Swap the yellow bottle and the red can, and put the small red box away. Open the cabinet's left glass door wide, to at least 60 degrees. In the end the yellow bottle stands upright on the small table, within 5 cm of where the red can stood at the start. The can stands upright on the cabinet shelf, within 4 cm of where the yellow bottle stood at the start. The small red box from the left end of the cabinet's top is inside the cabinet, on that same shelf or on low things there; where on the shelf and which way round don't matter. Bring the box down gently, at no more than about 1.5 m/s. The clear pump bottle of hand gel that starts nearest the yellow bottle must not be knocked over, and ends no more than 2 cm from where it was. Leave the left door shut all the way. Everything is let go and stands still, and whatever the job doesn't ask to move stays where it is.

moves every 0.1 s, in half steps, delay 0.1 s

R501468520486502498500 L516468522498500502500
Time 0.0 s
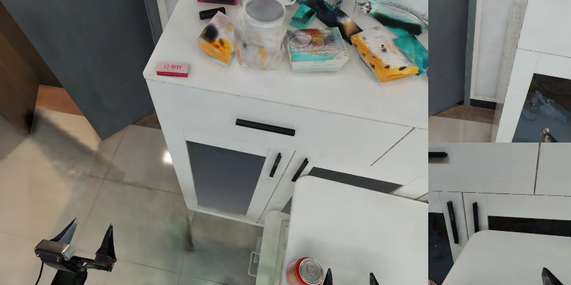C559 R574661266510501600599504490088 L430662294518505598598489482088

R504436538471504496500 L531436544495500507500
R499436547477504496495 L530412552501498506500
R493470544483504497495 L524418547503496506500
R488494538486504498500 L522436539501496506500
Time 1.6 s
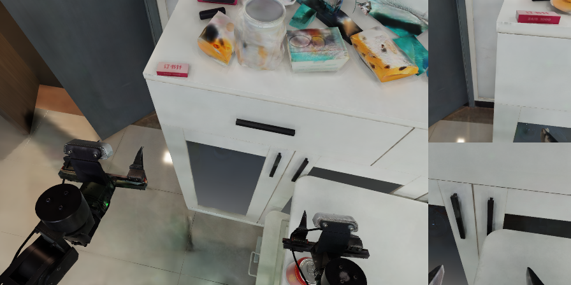C559 R560658298514535592599497486062 L453622325515521597599500485088

R484504537501506504500 L522478525494496503500
R477510548501506504500 L528472534494496501500
R470520553501506504493 L537470541494496501500
R470522553500506502493 L537472541492494501500
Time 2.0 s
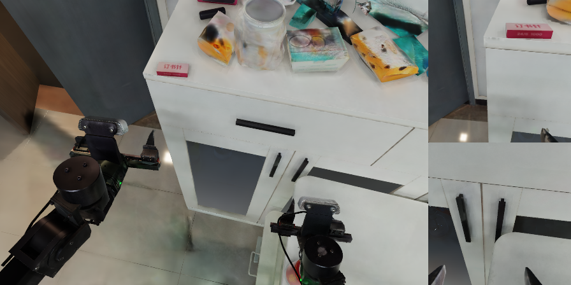C559 R556662306515539591599497485059 L459617332514525596599501486088

R472520553500508502492 L539472540492494501500
R472520553501508504495 L537474541490494500500
R475520548501508504494 L534476537492494499500
R478516542503506504500 L527482530492494501500
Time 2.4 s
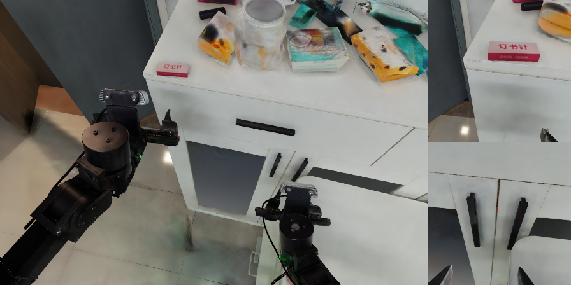C559 R549669316518542589598497482049 L467612340511530595599501488088

R483510535502506502500 L520484523494496501500
R491500522504506501500 L510490511
R495498517504504501500 L507490509498496500500
R493498517 L510488511
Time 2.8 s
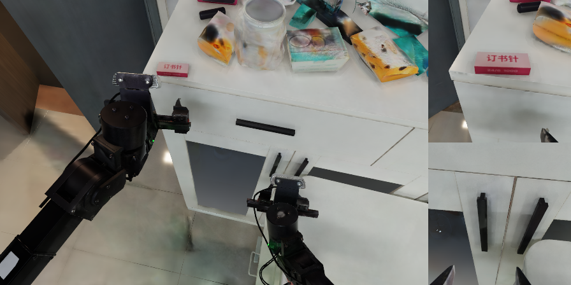C559 R546673321519542589598497481047 L471610345510533594599501490088

R491500518502504502500 L510488511498498500500
R492498515 L507490509
R496498513 L507490507498498500500
R496500513 L507492507
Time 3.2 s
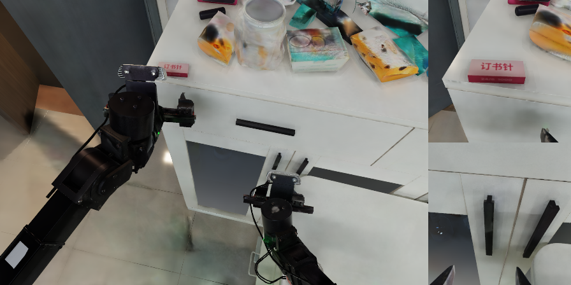C559 R544675324519543588598497480047 L473608347509534593600501490088

R496500513500504502500 L507492507498496500500
R496496513 L505492507
R499496506 L500494502
R500496502 L498496500
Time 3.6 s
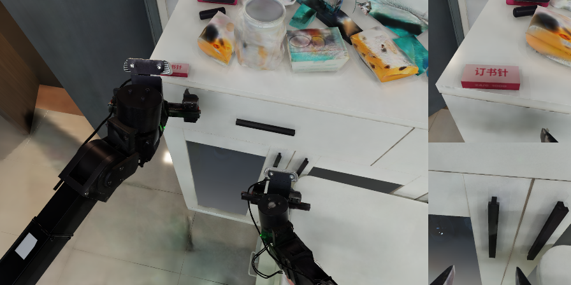C559 R543676326519543588598498480047 L475608349508536593600501491088

R502494500 L498494498
R502494502 L498494498
R502494502 L498494498
R504494501 L498494498
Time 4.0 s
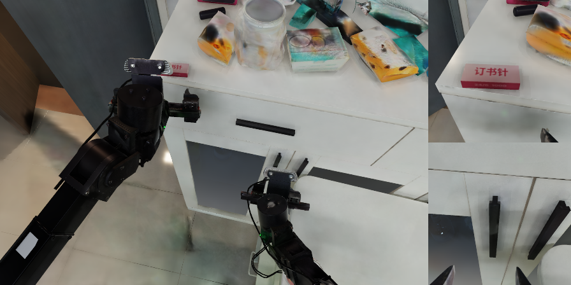C559 R543676326520543588598498479047 L475608349508536593600501491088

R502496500 L498496498
hold
hold
hold
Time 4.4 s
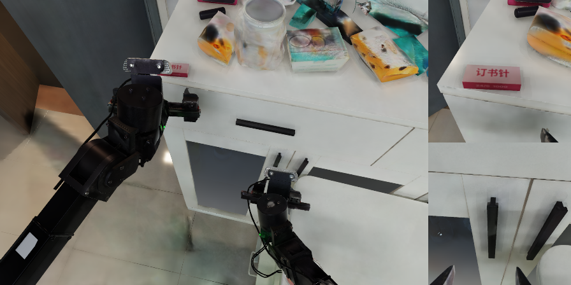C559 R543675326520543588598498478046 L475607349507536593600501492088

R506506523502502500493 L502504526
R513516546502502500493 L506512552504498499500
R518524560500500500493 L509522567
R516522562 L511522569506500499500
R512520561 L509514559
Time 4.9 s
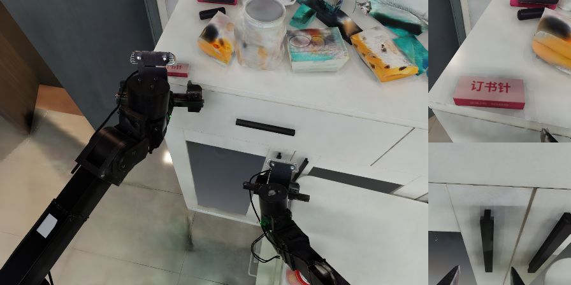C559 R546679335523543587597498476038 L476611358505535594600501494088

R509522557 L506512554
R507518543 L506510538
R505512530 L504508524
R499504516502498500464 L504502512500502500468
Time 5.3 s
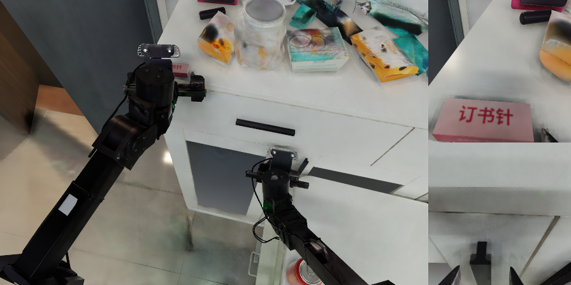C559 R548683344522543587597498476037 L477614367505533594600500494088

R499502508502498500464 L501502506500502500468
R498500502502498500479 L500502502500502502481
R498498502502498500488 L500502502500502502487
R498498502502498500488 L500502502500500500487
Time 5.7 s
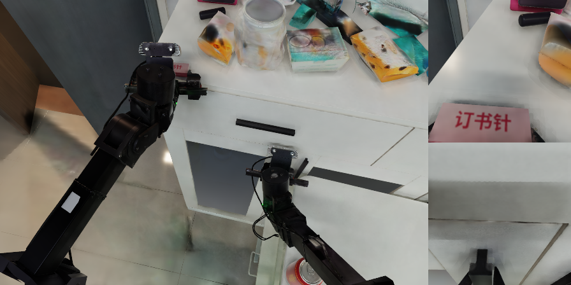C559 R548683345522543587597498476013 L477613367506532594600500494070

R498498502502498500488 L500504502500500500487
R491498479502502500490 L499486496
R483498456500506500490 L499468492
R473500433498510498490 L501462480498506500490
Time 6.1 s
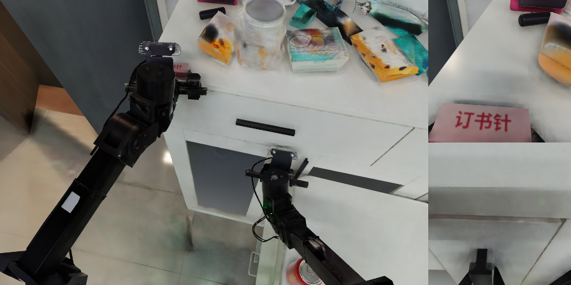C559 R548683344523542588597499475013 L477612367506533594600500494070

R470500428498510498490 L503468469496510501490
R466500426498510498490 L506484459494514503490
R465500429498510498490 L504482449494518501490
R461498429498508498490 L508482446496520501490
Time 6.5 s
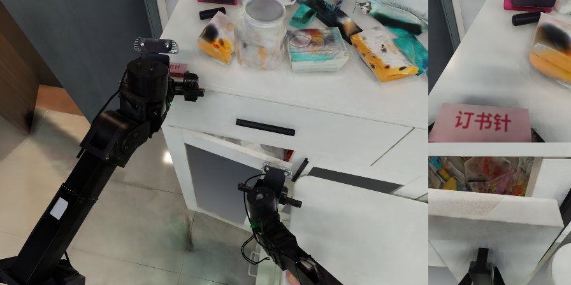C559 R543683331530541586594499467013 L477609362511536593599501488070

R459498430498508498490 L510488446496520501490
R455498432498510498490 L510494448494520501490
R453498434498510498490 L510492448494520501490
R452496439496508499490 L507492452494518501490
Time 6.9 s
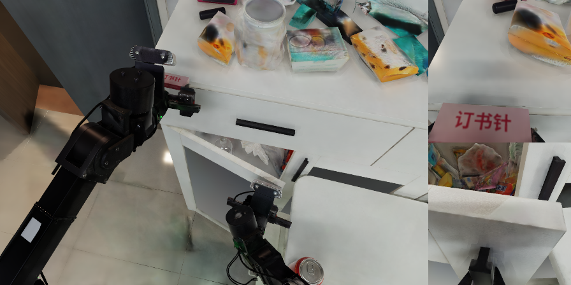C559 R536684319537541583591499459014 L478608352522540589597501476070

R455496446496506499490 L508494458496516501490
R463496457 L507494465496514501490
R476494473 L505494479498508500490
R479494479497500496490 L503494481500506498490
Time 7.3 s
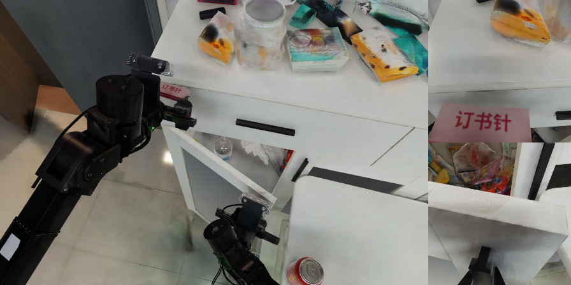C559 R530684311542541581589499455014 L479607345529544585594501467070

R479494479 L503496481500506498490
R476494477499502496490 L505490481500508498490
R479494479 L506488485502506500490
R481494483 L504494487500506500490
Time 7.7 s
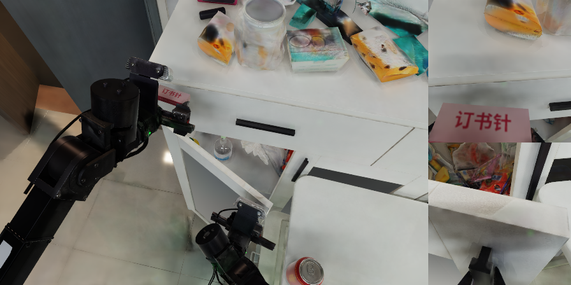C559 R527684308543542580588499453014 L479607342532545583593500464070

R481494483499500496490 L504492485
R483494482 L504494485500506500490
R483494482499502496490 L502494488
R486492488 L503494491
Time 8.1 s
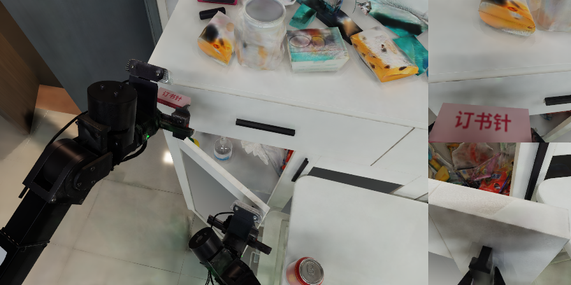C559 R525684306544541580588499452014 L479607340534546582592500461070

R491492491 L501494496
R495492495 L501494496
R495492497 L501494496
R495492497 L502494498
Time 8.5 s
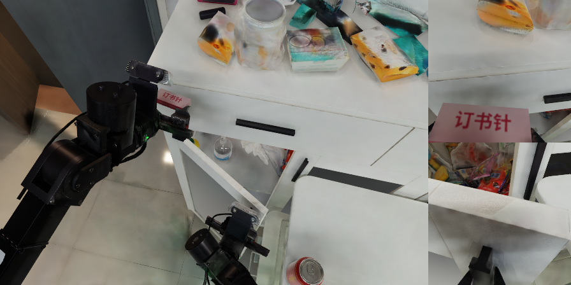C559 R524684305545542579587499451014 L479607339535546582592500461070

R495492497 L502496498
R495492497 L502496500
R495494497
R498494498
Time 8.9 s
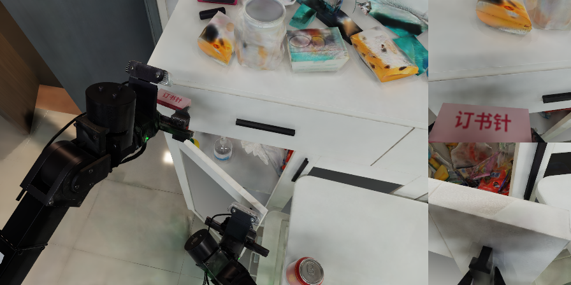C559 R524684304545542579587499451014 L479607339535546582592500460070

R500494500
R500494500
R500494502
R502494502
R502494502
R502494502
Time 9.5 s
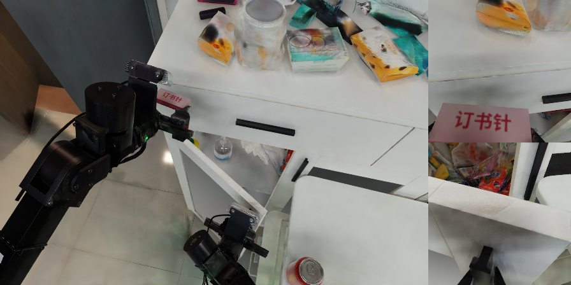C559 R524684304545542579588498452014 L479606339535545582592500460070

R502494502
R502496502
R500494502
R502494502502500500514
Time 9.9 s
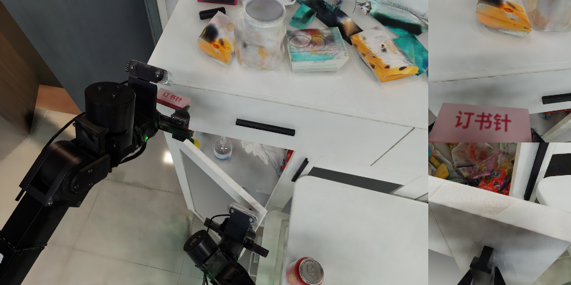C559 R524684304545542579588497452014 L480606339535545582592500460070

R502496502502500500509
R500498502503502506506
R506522499495502507500
R506524497493502505500
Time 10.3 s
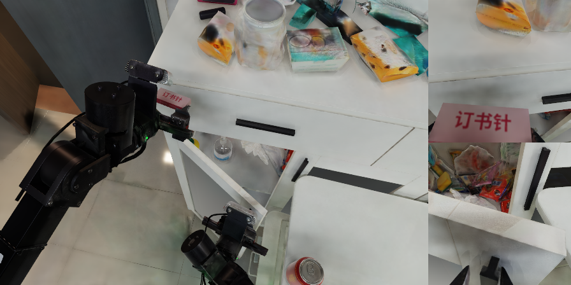C559 R523680305545538581588496453023 L480606339535545582592500460070

R504522497493500505500
R495508483489492506507
R487492470485484506507
R491472455481474507500
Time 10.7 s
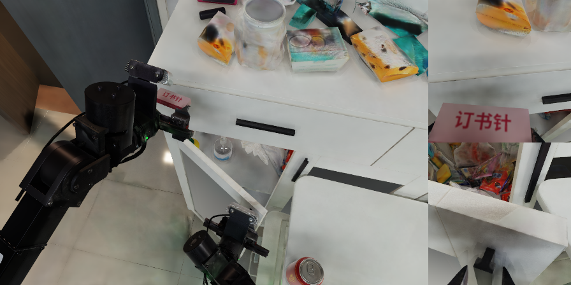C559 R523681303542543580589497454028 L480606339535545582592500460070

R494464446479466509500
R519466453479462505500
R538472460480462503500
R550474472482460501495
